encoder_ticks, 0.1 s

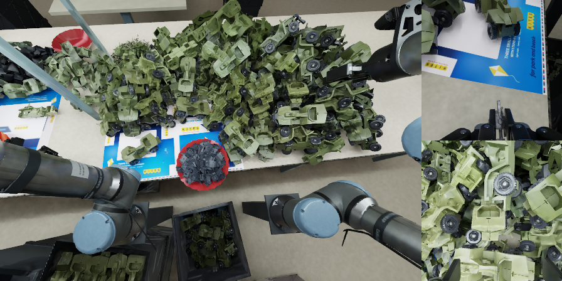R joints -71 -54 -113 -77 80 16, 381 -404 415, 46 -2 -89, 1 -100 2, 88. L joints -14 -102 -114 -94 77 153, 260 611 99, 7 -66 -75, -96 -25 13, 13. Camera 70 2 759, 37 -4 -93, -6 -100 2
1241,1430,766,1171,2964,2231,88,1894,888,754,977,2926,3792,13

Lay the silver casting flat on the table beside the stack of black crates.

1241,1430,766,1171,2964,2231,88,1900,806,729,1082,2930,3798,0
